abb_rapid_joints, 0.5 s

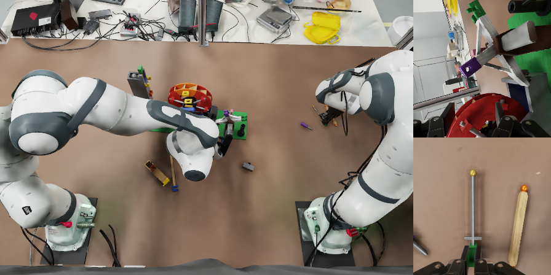R joints 31 18 -37 -144 25 155 -50, 444 -611 27, -3 -1 -100, 35 -94 0, 10. L joints -44 26 -30 -120 106 116 -38, 377 -44 188, 91 -18 -38, -33 24 -91, 59. Camera -186 -5 1092, 45 -1 -90, 1 -100 2
T_ROB_R: MoveAbsJ [30.9,18.1,-36.9,-143.7,24.6,154.6,-49.9], vmax, fine, tool0;
T_ROB_R: g_MoveTo 9.7;
T_ROB_L: MoveAbsJ [-44.3,25.9,-29.9,-119.9,106.5,115.5,-38.0], vmax, fine, tool0;
T_ROB_L: g_MoveTo 58.6;

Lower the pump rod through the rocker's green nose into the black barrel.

T_ROB_R: MoveAbsJ [38.3,2.9,-46.4,-146.6,13.2,146.5,-32.8], vmax, fine, tool0;
T_ROB_R: g_MoveTo 0.0;
T_ROB_L: g_MoveTo 58.2;
